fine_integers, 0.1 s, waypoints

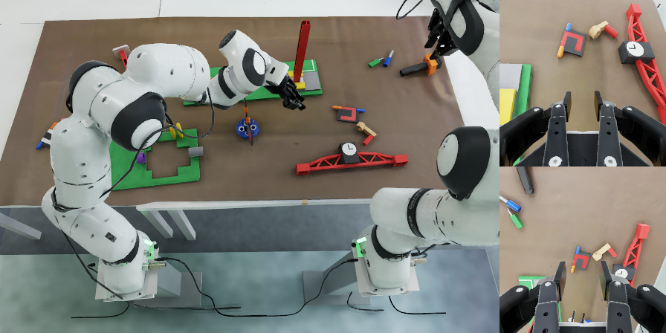R 455 -500 319, 1 2 -100, -100 -10 -1, 40. L 440 -159 96, -12 -67 -73, -99 0 17, 34. Camera -249 16 1089, 42 0 -91, -2 -100 -1
45481,-50008,31854,-23071,20953,98,3963,44023,-15947,9583,17958,-16772,5246,3402

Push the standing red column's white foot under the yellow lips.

44415,-50769,31906,-22968,21356,213,3960,47559,-23826,5816,16029,-17781,6705,3417
